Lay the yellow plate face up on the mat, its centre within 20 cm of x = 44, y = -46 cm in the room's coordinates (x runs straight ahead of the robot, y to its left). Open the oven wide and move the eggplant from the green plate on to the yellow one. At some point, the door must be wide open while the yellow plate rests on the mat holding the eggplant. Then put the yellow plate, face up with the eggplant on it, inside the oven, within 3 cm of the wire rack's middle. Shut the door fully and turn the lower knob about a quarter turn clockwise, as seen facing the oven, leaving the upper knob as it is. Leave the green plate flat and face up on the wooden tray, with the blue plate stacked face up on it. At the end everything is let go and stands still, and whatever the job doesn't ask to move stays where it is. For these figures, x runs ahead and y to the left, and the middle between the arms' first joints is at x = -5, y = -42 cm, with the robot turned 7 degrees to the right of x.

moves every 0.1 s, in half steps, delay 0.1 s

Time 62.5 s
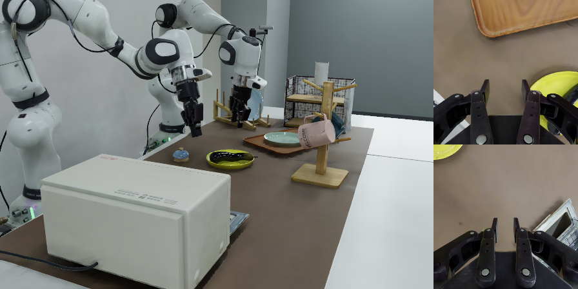C517 R483592577519591464543459420026e362495564 L520604663487597521541524412050e458497737

R501502502 L511460579512494507500
R502502504 L513458584512496507500
R501502506 L516456594515496508500
R501502506 L514460577511496506500
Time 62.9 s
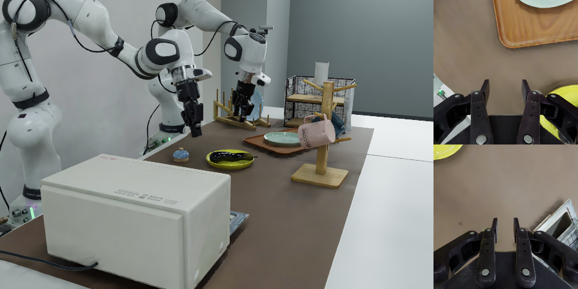C517 R483592577519591464543459420026e362495564 L523601674482595525543530415050e457497740

R506504522500504500500 L515458579513496505500
R509508538 L515456584514496507500
R511510552497506499500 L519452593517496508500
R510510546 L515456575513496505500
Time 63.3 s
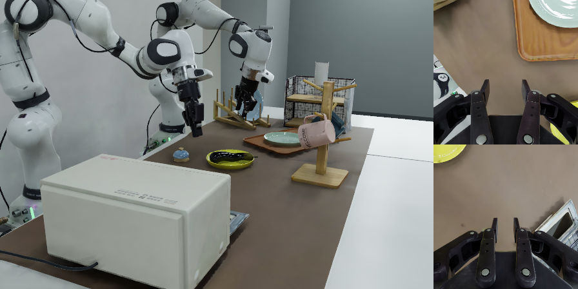C517 R483593581518592464542460419026e364495565 L526597687478593531544538418050e457496742

R514514558497506499500 L518454576513496505494
R521514568495506498500 L518452580514496507494
R525516581495508498500 L522450589515496508494
R523514569495506498500 L519456573512496507500
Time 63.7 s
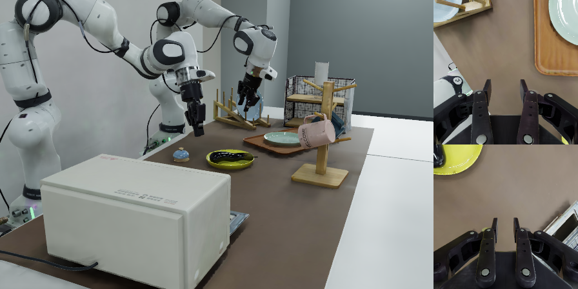C517 R485595590517591463539459417026e370496567 L529593698474590535545544422044e457496744

R527516571495506498500 L520454575512496507500
R528516573495506498500 L519452579514494507500
R530518583495508498500 L521450587517494508500
R524514570496506497500 L518456571514496507500
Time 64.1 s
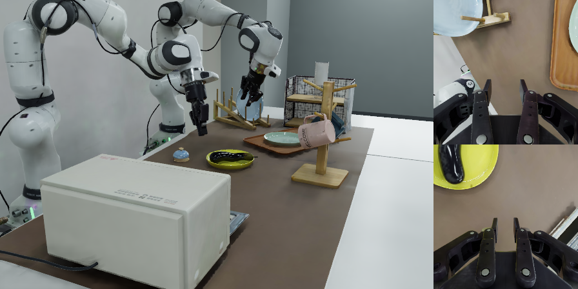C517 R487597599516591461537458417026e378497569 L532590708471587539546548425044e457496745

R526516574496506497500 L519454573514496507500
R527516576496506497500 L519454577515496508500
R529516586495508498500 L523450586516494510500
R525512572496506497500 L520458570513494509500
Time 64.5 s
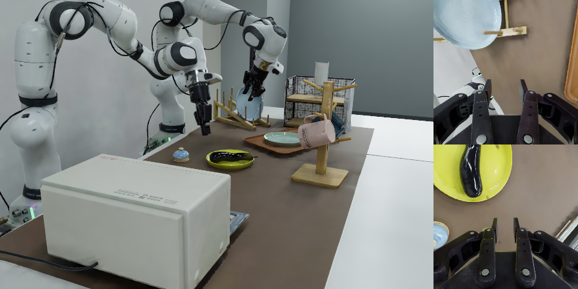C517 R490600610515590460533457416026e387500572 L535586719467584543546554429044e458496746

R527514576496506497500 L523458573513494509500
R530514579496506497500 L525458577516494510500
R530514588496508497500 L528456584519494511500
R526512574496506497500 L527462567516494510500
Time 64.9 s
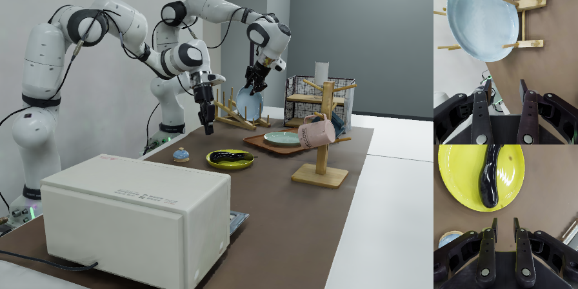C517 R493603621514590458530456415026e396505576 L537582731464581546546559433044e459496747

R527516576496506497500 L527462567516494510494
R528516579496506497500 L529460572518494509494
R532516587496508497500 L532456582519494511495
R528512573498506496500 L527460567516494510500
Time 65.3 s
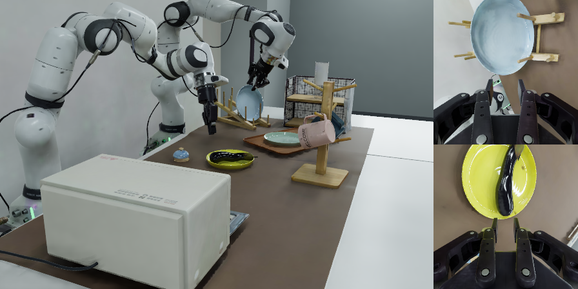C517 R496605631512589456527455415026e404511582 L541578742460577550546564438039e461497747

R531526567 L524464570514492511500
R535538561498504496500 L520468577516492510500
R535540556 L519470577517494512500
R535546546 L507484567513494509500
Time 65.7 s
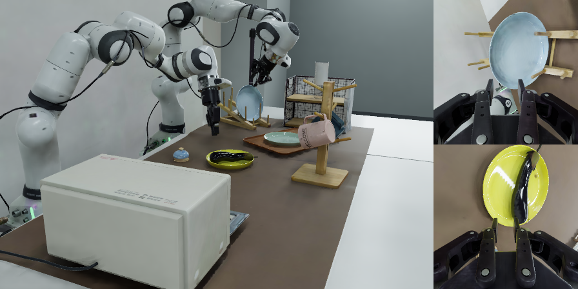C517 R499610641512589456524454415026e410518588 L544575753456573553546568443039e464497747

R532544536 L499494554511496508500
R529538524 L491500542510498507500
R526528517 L487504535507498506500
R523520516 L488506530506500504500
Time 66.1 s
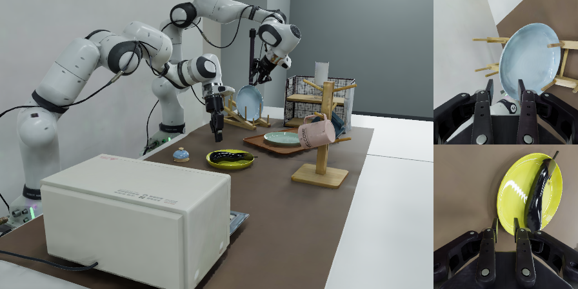C517 R502618645511589455524454415026e415526592 L544575761453570554545571446039e465498747

R518512516 L492502526
R516508515 L493502523
R516508515 L492500521
R515508513 L490502520
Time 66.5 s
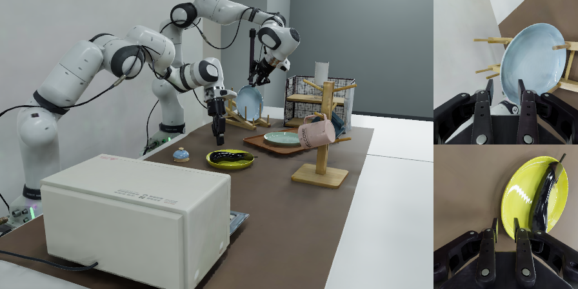C517 R504622646510589455524454415026e417528593 L542578763452569555544573447039e465498747

R517510512 L488502521
R515508513 L487498519
R515504513 L490494516
R512500512 L492488515
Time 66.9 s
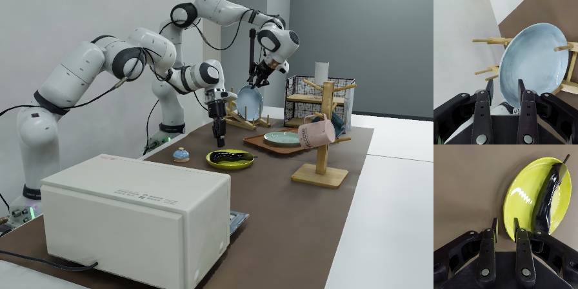C517 R504624646510588454524453415026e418530594 L542580764451568555543573448039e465498747

R512496512 L494486511
R511494510 L494486511
R511494510 L494486511
R511494510 L494486511
R511494510 L494486511
R511494510 L494486511
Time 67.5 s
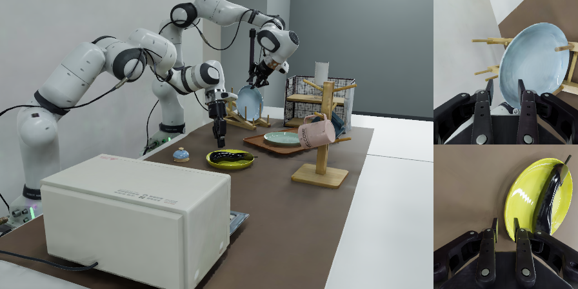C517 R504624647510588454524453415026e418530594 L541580765451568555543573448039e465497748

R511494510 L495488509
R511496510 L494490505
R509496509 L496494502
R505500506
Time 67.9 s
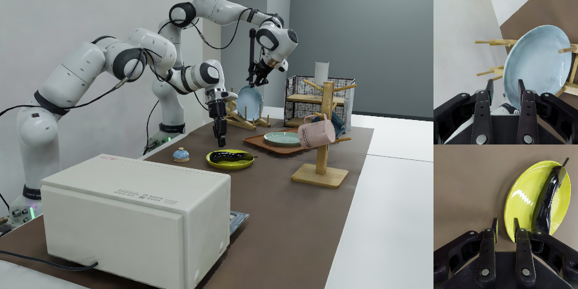C517 R505623647511588454523453415026e418530594 L541578766452568555544573448039e463497749

R504500505
R506500504
R506500504
R506500504
R504500505
R504500503
R504500503
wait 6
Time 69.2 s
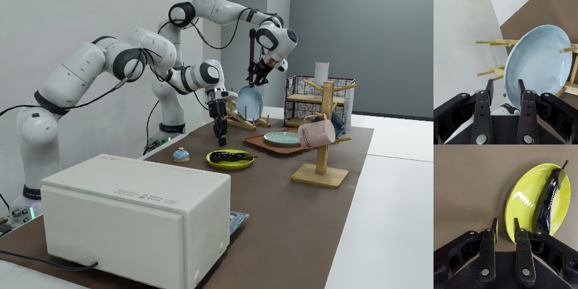C517 R506623648512588455523453415026e418531595 L541578766453568555544573448039e463497749

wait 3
R500510496 L494508507
R502520490 L490516511
R502534481 L483528521
R502546472 L478538528
R499542474 L481536525
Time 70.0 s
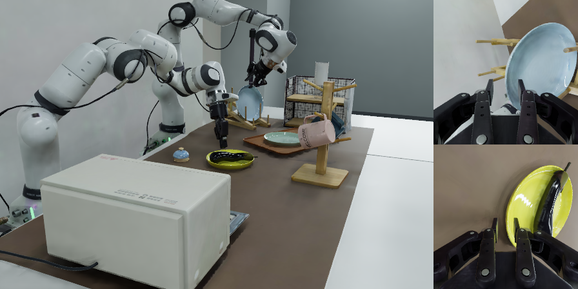C517 R507626647513588455523453415026e419532595 L539580768451567556543575449039e463497749

R495532476 L485528520
R492516482 L490516511497500495500
R491506486 L494508507497500493500
R491506486501500502491 L497504504497500493479
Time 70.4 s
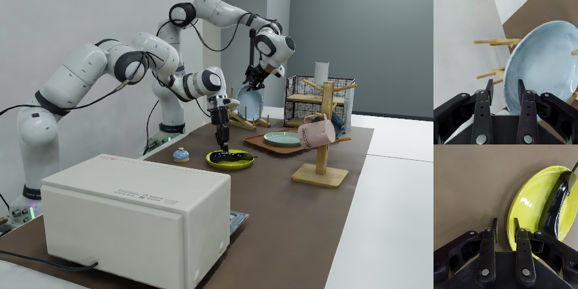C517 R508630646513588455523453415026e420533595 L537584770450565557541576449039e463497749

R491508485501500502491 L497504504497500493480
R492510484501500502484 L497504504497500493472
R492510484501500502492 L497504504497500493486
R491508486501500502490 L497504504497500493489
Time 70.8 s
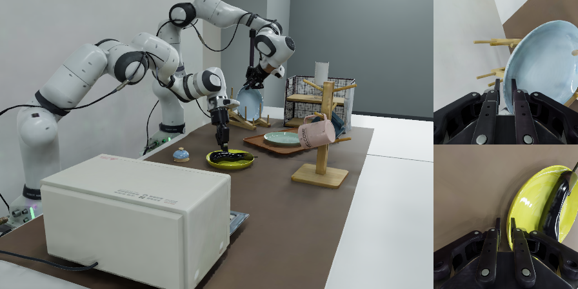C517 R508631645513588454523453415014e420533595 L537584770450565557541576449015e463497749

R490506489 L497504504497500493500
R489506490501500502495 L496502502497498493495
R489506492 L496502502497498493500
R488504493 L496502500
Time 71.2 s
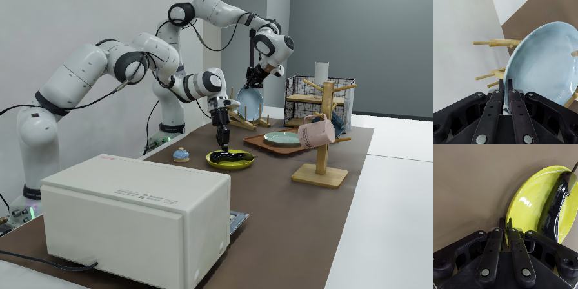C517 R508631644513588454523453415005e420533594 L537584771451567556542574448006e461497750

R489504494 L496502497
R489504494 L498504496
R489504494 L498502496
R489504494 L500502496
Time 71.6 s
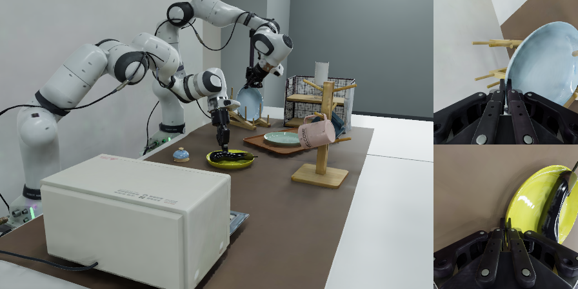C517 R508631644513588454523453415005e420533594 L537584771452568556543573448006e460496751

R489504494 L500502496
R489504494 L500502496
R489504494 L500502496
R489504494 L500502496
R489504494 L500502496
R489504494499502503490 L498502496500498500490
